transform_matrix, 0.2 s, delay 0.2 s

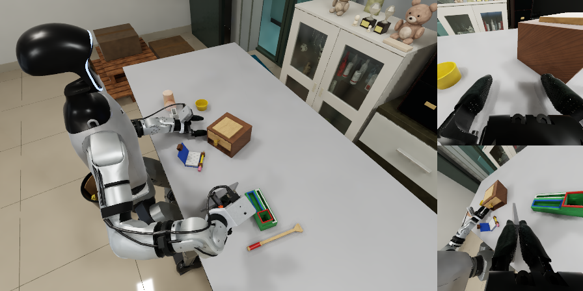R 240 -276 136, 65 63 -42, 28 -72 -64, 6. L 348 129 27, 95 -19 -24, -20 -98 -4, 78. Camera 63 -555 719, 31 59 -74, 89 -46 0
right matrix: 0.704 0.276 0.655 0.240 -0.305 -0.715 0.629 -0.276 0.642 -0.642 -0.419 0.136; gripper: 0.006
left matrix: 0.231 -0.203 0.951 0.348 -0.084 -0.978 -0.189 0.129 0.969 -0.036 -0.243 0.027; gripper: 0.078

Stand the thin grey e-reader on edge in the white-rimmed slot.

right matrix: 0.757 0.466 0.458 0.279 0.191 -0.828 0.527 -0.266 0.625 -0.312 -0.715 0.158; gripper: 0.000
left matrix: 0.231 -0.203 0.951 0.348 -0.084 -0.978 -0.188 0.129 0.969 -0.036 -0.243 0.028
